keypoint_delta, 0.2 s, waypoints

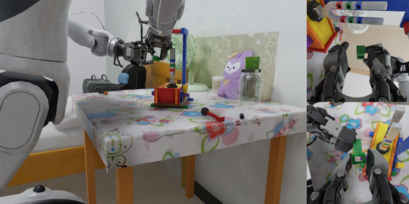R 14 5 911, -8 54 83, 99 14 0, 26. L -8 18 956, 88 24 -40, 21 -97 -12, 32. Camera 207, 0 20 98, 100 0 0

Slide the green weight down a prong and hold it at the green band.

R500500500513501501489498501 L512499489502494501500503501
